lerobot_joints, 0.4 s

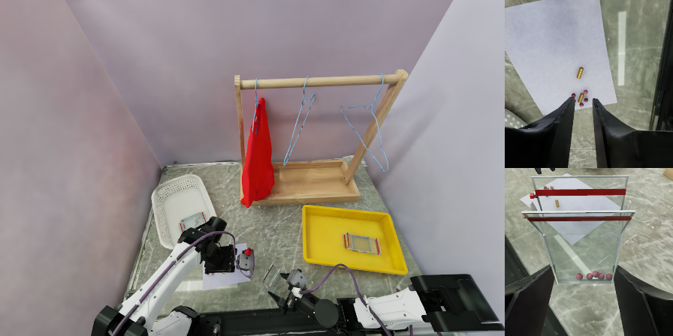R joints 88 78 12 52 36 8, 107 10 108, 62 76 -19, 78 -63 2, 66. L joints -25 72 50 -62 18 70, 172 201 102, -4 -32 -94, -99 11 1, 19. Camera -53 73 893, 66 -1 -75, -5 -100 -3
{"right_j1.pos": 87.7, "right_j2.pos": 77.8, "right_j3.pos": 12.0, "right_j4.pos": 51.9, "right_j5.pos": 36.0, "right_j6.pos": 7.7, "right_grip.pos": 76, "left_j1.pos": -25.0, "left_j2.pos": 71.9, "left_j3.pos": 49.8, "left_j4.pos": -62.1, "left_j5.pos": 18.0, "left_j6.pos": 70.3, "left_grip.pos": 22}

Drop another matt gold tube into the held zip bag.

{"right_j1.pos": 87.7, "right_j2.pos": 77.8, "right_j3.pos": 12.0, "right_j4.pos": 51.9, "right_j5.pos": 36.0, "right_j6.pos": 7.7, "right_grip.pos": 62, "left_j1.pos": -23.8, "left_j2.pos": 78.4, "left_j3.pos": 43.7, "left_j4.pos": -54.6, "left_j5.pos": 19.3, "left_j6.pos": 84.7, "left_grip.pos": 22}
